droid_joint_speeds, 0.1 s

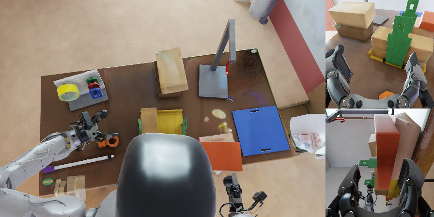R joints -137 -84 105 -101 19 -41 26, 222 -306 83, 99 15 -2, -2 -3 -100, 71. L joints 55 -19 -15 -89 48 -23 48, 384 234 171, 53 -84 -6, -85 -53 0, 99. Camera 74 -3 1224, 35 2 -93, 10 -99 1

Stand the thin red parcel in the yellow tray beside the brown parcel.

[0.09, 0.00, 0.01, -0.07, -0.09, 0.20, -0.06, 0.42, 0.00, 0.00, 0.00, 0.00, 0.00, 0.00, 0.00, 0.17]
